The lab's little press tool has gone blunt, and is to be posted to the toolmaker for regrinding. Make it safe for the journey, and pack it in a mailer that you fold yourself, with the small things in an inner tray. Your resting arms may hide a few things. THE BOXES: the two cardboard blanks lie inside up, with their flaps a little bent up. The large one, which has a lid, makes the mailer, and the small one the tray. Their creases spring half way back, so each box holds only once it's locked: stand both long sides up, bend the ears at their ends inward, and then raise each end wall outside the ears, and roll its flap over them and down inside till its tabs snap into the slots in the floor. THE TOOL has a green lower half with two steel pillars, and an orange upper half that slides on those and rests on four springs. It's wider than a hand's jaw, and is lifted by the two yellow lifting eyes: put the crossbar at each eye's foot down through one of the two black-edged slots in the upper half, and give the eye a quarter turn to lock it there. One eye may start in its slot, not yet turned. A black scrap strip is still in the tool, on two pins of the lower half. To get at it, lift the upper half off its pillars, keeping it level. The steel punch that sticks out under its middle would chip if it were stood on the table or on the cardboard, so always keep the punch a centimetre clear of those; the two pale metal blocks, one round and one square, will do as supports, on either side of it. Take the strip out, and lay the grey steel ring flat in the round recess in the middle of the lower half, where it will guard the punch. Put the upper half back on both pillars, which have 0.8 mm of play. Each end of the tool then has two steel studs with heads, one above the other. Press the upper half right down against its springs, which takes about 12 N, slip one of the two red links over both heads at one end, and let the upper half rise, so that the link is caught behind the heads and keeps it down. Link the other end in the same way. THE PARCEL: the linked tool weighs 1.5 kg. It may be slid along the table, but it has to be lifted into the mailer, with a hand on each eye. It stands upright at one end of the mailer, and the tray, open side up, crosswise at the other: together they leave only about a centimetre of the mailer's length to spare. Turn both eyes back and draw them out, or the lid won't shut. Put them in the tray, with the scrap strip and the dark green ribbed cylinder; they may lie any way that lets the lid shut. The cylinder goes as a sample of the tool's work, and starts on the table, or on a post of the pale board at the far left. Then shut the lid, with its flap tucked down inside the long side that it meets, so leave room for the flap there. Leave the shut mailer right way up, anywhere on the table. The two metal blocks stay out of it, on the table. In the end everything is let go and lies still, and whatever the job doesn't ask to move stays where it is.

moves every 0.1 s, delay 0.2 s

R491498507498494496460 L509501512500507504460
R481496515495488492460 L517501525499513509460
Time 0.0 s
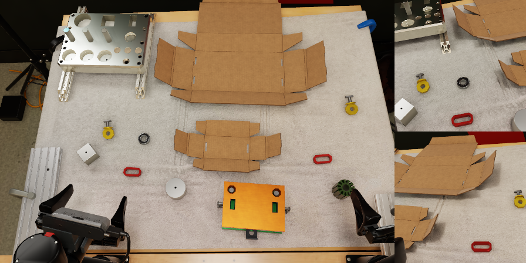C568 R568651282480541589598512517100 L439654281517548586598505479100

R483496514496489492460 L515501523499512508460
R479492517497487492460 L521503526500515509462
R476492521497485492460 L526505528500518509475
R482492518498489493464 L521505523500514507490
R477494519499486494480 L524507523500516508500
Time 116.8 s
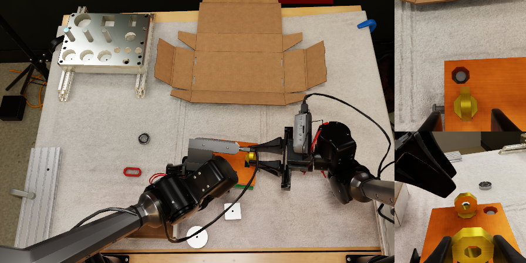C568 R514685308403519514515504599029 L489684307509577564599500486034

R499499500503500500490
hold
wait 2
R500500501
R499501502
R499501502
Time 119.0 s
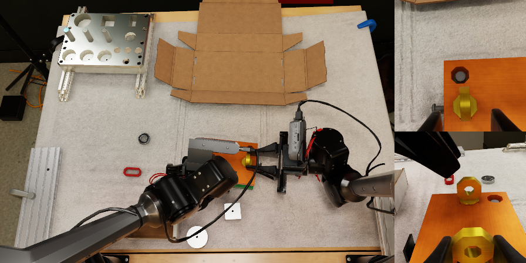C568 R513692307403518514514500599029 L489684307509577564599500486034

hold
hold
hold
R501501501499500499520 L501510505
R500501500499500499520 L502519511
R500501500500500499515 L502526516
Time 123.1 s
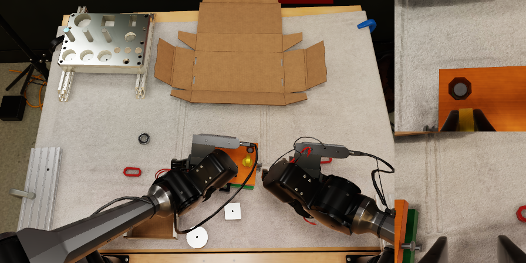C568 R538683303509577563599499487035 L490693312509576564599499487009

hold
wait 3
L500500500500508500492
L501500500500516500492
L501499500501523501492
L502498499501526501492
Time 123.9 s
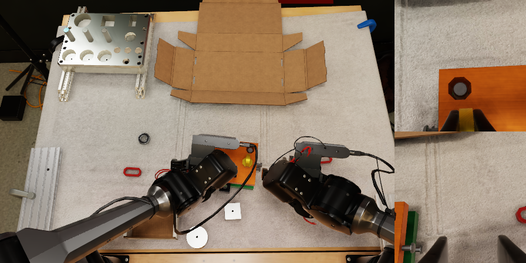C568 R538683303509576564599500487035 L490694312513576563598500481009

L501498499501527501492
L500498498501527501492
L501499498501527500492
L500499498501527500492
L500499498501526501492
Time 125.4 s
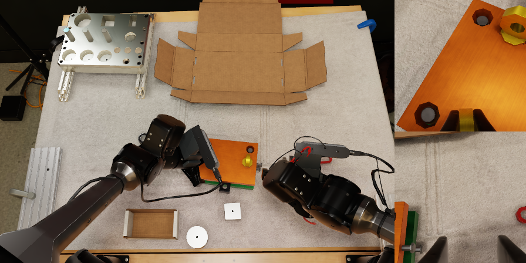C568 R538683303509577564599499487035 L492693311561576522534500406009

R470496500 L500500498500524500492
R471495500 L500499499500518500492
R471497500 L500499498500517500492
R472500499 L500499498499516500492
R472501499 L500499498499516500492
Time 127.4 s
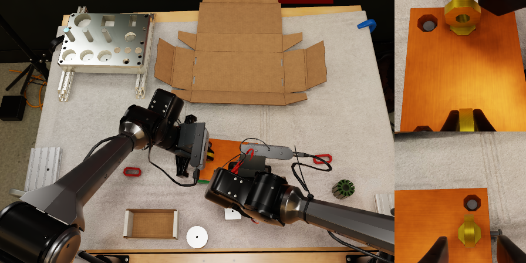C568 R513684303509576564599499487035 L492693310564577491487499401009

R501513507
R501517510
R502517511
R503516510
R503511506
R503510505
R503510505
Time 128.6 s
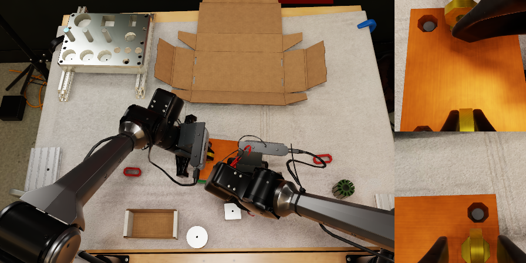C568 R513691308509576565599499486035 L492693310564577491487499401009

R502505501
R502505500
R503505500
R503505500
R502504499498499500465
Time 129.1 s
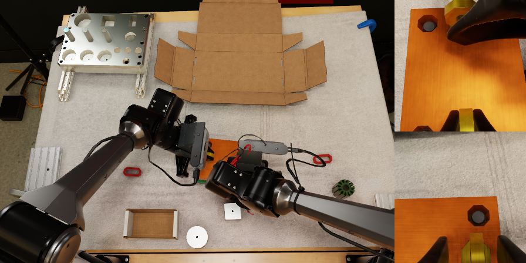C568 R513692309510575565599499486035 L492693310564577491487499401009

R501502499499500500465
R500500500499500500480
R500500500500500500493
R500500500500500500492
R500500500500500500492
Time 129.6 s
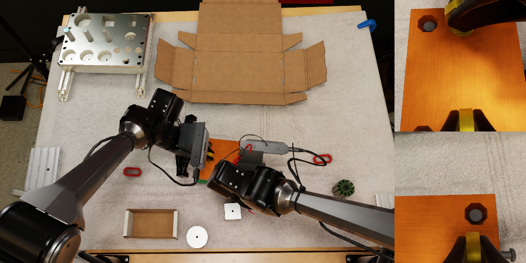C568 R514694309509577564599499487008 L492693310564577491487499401009

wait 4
R500501499500492500492
R500502499500484500492
R500501498500477500492
R499500498500475500492
R499500497501474500492
R499500497501474499492
R499500498501473499492
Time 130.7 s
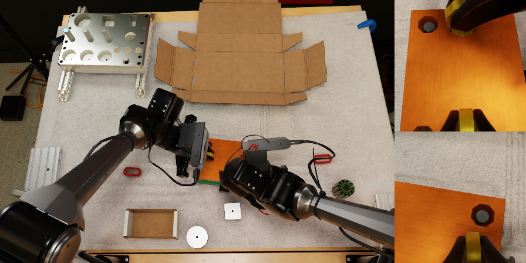C568 R514694309491576564599500514008 L492693310564577491487499401009

R499500498500474499492
R500500498500474499492
R500500498501474499492
R500500498501474499492
R500500498501474499492
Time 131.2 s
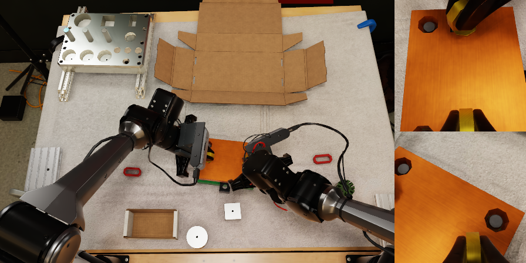C568 R513694308469577557588500548008 L492693310564577491487499401009

R501501499501474499492
R501501498501474499492
R501500498501474499492
R501501498501474499492
R501501498501474499492
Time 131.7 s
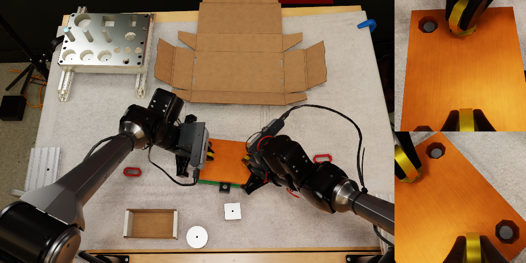C568 R513694308453576544568500573008 L492693310564577491487499401009

R501501499500474499492
R501501499500474498492
R500501500500475498492
R500501499500475498492
R499501499500475499492
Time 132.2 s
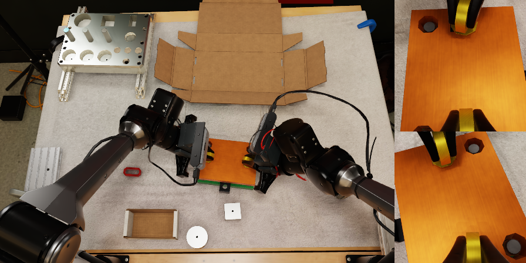C568 R513694308439576523534499594008 L492693310564577491487499401009

R500501499500483500492
R500500499499490500492
R500500499499496500492
hold
hold
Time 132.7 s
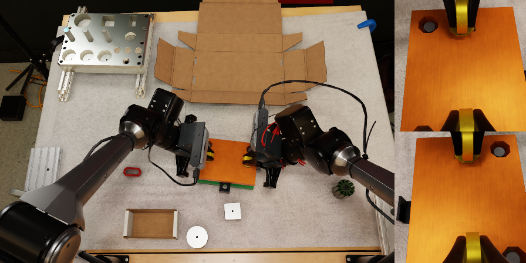C568 R513694308436576510514499599008 L492693310564577491487499401009

hold
hold
hold
hold
hold
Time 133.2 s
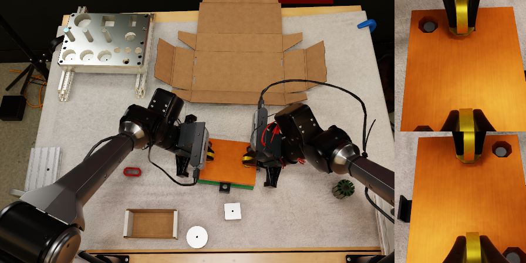C568 R513694308436576509513499599008 L492693310564577491487499401009

R501493499 L500493500
R501486499 L500486500
R501480500 L500480500
R501475500 L500475500
R500470501 L501470501
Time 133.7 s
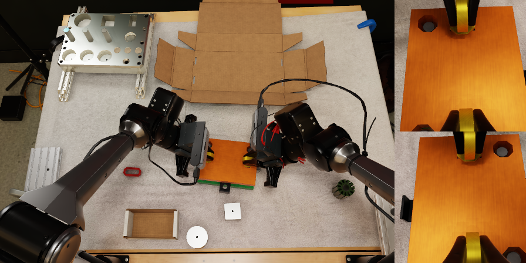C568 R513693307436577508513501599008 L492692310563577490487498401009

R500468502 L500468502503500498492
R500475503503501501492 L500474503503499498492
R500482503503501501492 L500481503503499498492
R500487503503501501492 L500486503
R499489503503501501492 L500488503
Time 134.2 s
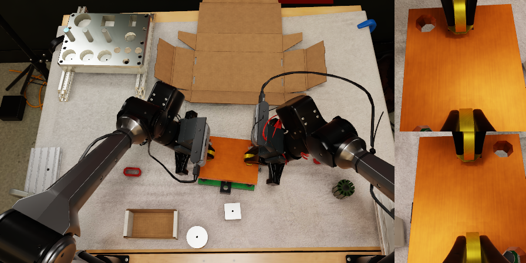C568 R513686307437577506512502599008 L493686309563577489486497401009

R499489503503501501492 L500488503
R499489503503501502492 L500490503
R499491503503501501492 L500493503
R499494503 L500496503
R500497503 L500498502
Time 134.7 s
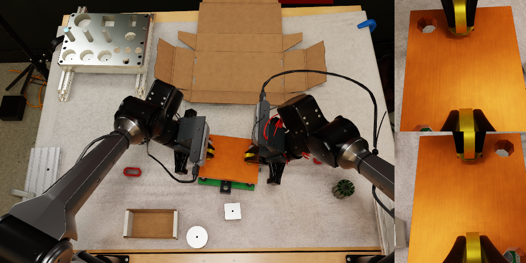C568 R513685307436577507512501599008 L492684309563577490486499401009

R500498502
R500499501
hold
R497500489 L498500488
R495500478 L495501477
R493502469 L493502468
R493504465 L493505463
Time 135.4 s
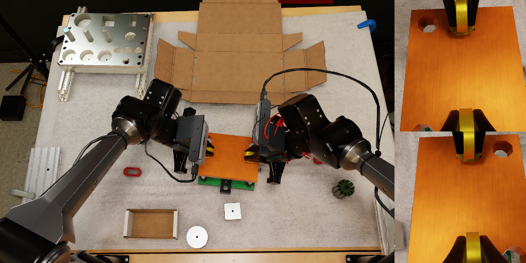C568 R512682305436576510513498599008 L492682308564576492487501401009

R493505464 L494506463
R493504465 L494505464
R493504465499500501492 L493505465
R493504465 L493505466
R493504465 L493505465
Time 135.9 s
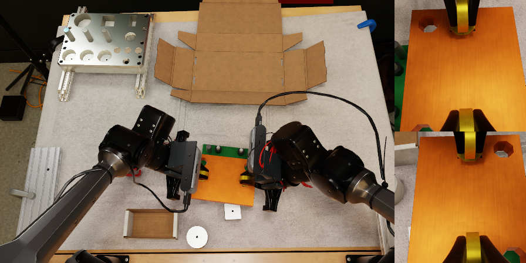C568 R510683292436577509512499599008 L489682295565576491487500401009

R493504465 L493506465
R493506466 L493507466
R494508466 L493509466499500502492
R495517472 L494518473
R497524480 L496524480
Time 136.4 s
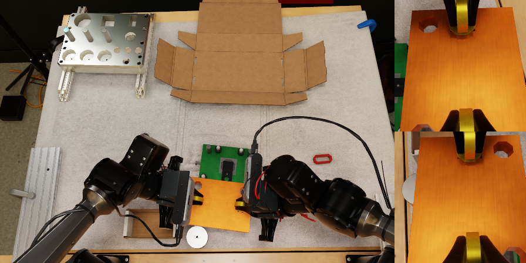C568 R506683277436576509512499599008 L485682279565576492488500401009

R498522488 L497523488
R499522494 L498522494
R499521497 L498521497
R500521498 L499521498
R501520498 L499520498
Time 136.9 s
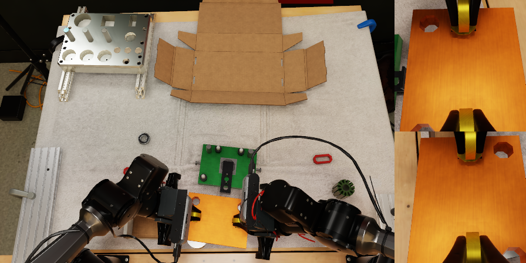C568 R505689272435576509513499599008 L484688275565576492488500401009

R501518497 L500518498
R501516497 L500516497
R501514497 L500515497
R501514497 L499514497
R501514497 L499514497
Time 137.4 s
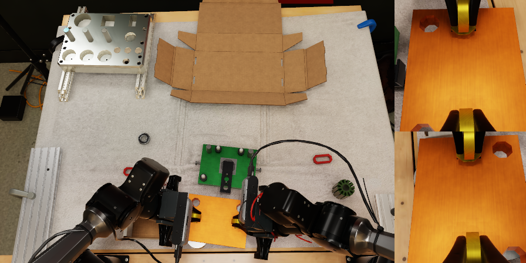C568 R505693272435576510513498599008 L484692275565576493488500401009

R501514497 L499514497
R502511497 L500512497
R502509497 L500509497
R501508497 L499508497
R501507497 L499508497
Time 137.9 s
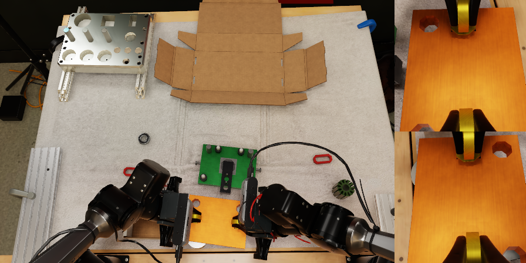C568 R505695272435576510513498599008 L484694275565576493488500401009

R501507497 L499508497
R502506497 L499506497
R501504498 L499504498
R501503499 L499503499
R501502499 L499502499
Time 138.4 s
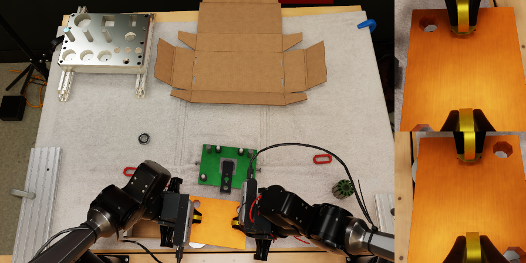C568 R505696272436576509513499599008 L484696274564576492488500401009

L499502499
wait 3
R501501500499499500524 L499501500500500500524
R501501500499499500524 L499501500500500500524
R501501499499499499518 L499501500500500500518
L500500499
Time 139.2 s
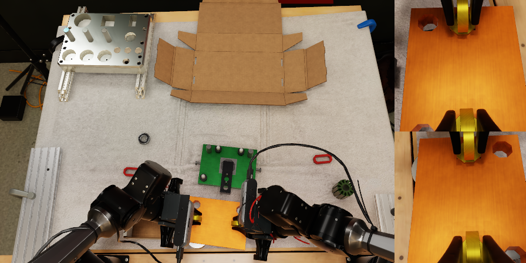C568 R505697272436576509513499599029 L484696274564577492488500401030

hold
hold
hold
hold
hold
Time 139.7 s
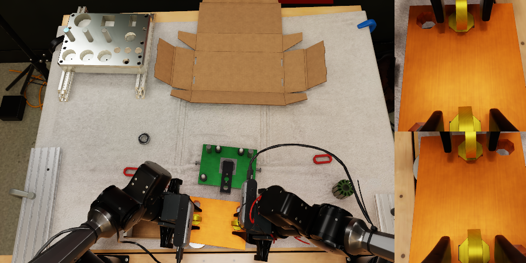C568 R506697271436576508512499599031 L484697274563577492487500401032

R506479501 L496476501500500502500
R514458500 L491453503500500504500
R524446503 L496435508502500509486
R532446505501500501500 L503430511502500514486
R538467507 L515450517502500515493
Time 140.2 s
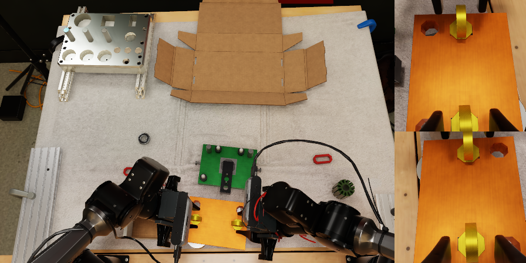C568 R509688272436577508513500599031 L483686275561579491487499401026

R541484507 L523471522501499514500
R541496508 L528488525501499514500
R529500504 L520495518500499510500
R527509503500499499500 L518507517501499509500
R529516504 L518519517501499510500
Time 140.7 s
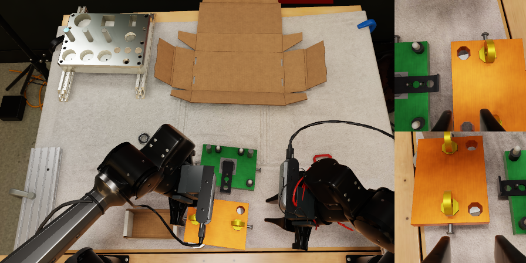C568 R523679276436576509514499599031 L491672283547588494486500401019

R532519505 L521526519501499511500
R523515502 L517518516502499508500
R512508499 L512516511503499506500
R504503498 L508516507503499505500
R501501498 L507517506502499505500
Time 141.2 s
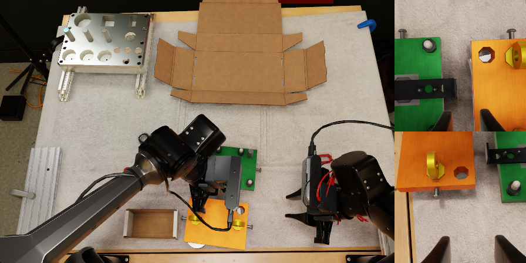C568 R533684278436577509514500599031 L497680289535594493486498401019

R501501497 L505517505502500504500
R501501497 L503515503501500504500
R500501498 L502512502501500503500
R500501498 L502511502501499503500
L502510501501499503500
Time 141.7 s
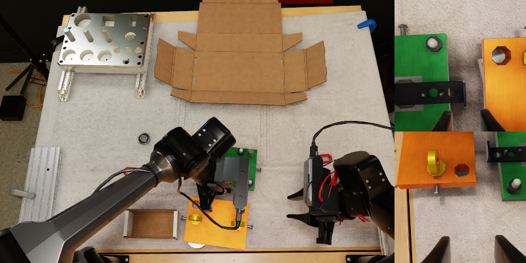C568 R534684278436576509513500599031 L498687291530595495486499401019

L502510501501499503500
L502510501501500503500
L501508501
L501505501
L501503500
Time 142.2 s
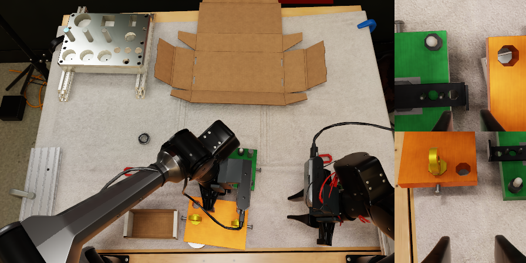C568 R534684278436576509513500599031 L499690291527596496486499401019

hold
hold
hold
hold
hold
hold
